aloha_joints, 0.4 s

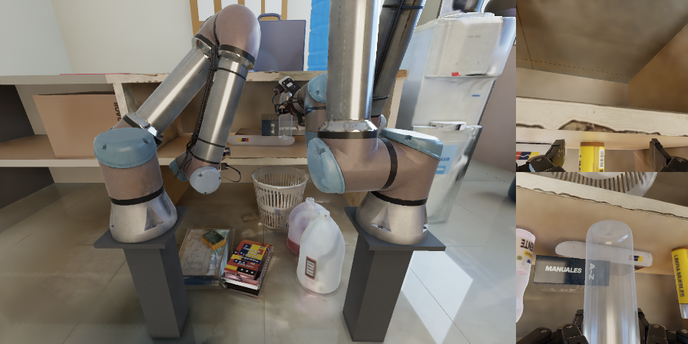R joints 97 -81 154 -235 -83 -2, 437 -83 217, 92 24 -31, -25 97 0, 54. L joints 33 -43 156 -233 -31 -55, 475 236 24, 87 24 -44, -27 96 0, 87. Camera -461 3 333, 92 3 -38, 2 -100 -1
[0.572, -0.748, 2.716, -4.066, -0.541, -0.962, 0.99, 1.700, -1.406, 2.695, -4.106, -1.447, -0.033, 0.61]

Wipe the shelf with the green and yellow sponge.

[0.538, -0.744, 2.730, -3.962, -0.532, -1.097, 1.00, 1.757, -1.581, 2.691, -3.929, -1.567, 0.006, 0.16]
